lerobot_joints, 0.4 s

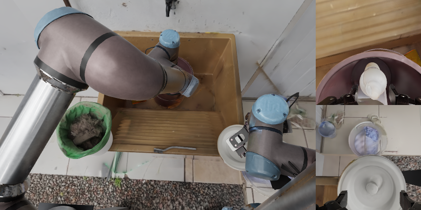R joints 77 -71 153 -174 -100 -102, 316 -286 405, 0 -17 -98, -100 0 0, 87. L joints 55 -26 82 -145 -90 -19, 647 14 240, -1 0 -100, 26 97 0, 56. Camera 107 17 1201, 39 4 -92, 5 -100 -2
{"right_j1.pos": 77.3, "right_j2.pos": -70.9, "right_j3.pos": 152.7, "right_j4.pos": -173.9, "right_j5.pos": -100.4, "right_j6.pos": -102.3, "right_grip.pos": 99, "left_j1.pos": 55.1, "left_j2.pos": -25.9, "left_j3.pos": 82.1, "left_j4.pos": -145.4, "left_j5.pos": -90.2, "left_j6.pos": -19.3, "left_grip.pos": 64}

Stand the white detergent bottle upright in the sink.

{"right_j1.pos": 77.3, "right_j2.pos": -70.9, "right_j3.pos": 152.7, "right_j4.pos": -173.9, "right_j5.pos": -100.4, "right_j6.pos": -102.3, "right_grip.pos": 100, "left_j1.pos": 55.2, "left_j2.pos": -24.8, "left_j3.pos": 81.5, "left_j4.pos": -146.0, "left_j5.pos": -90.2, "left_j6.pos": -19.2, "left_grip.pos": 18}
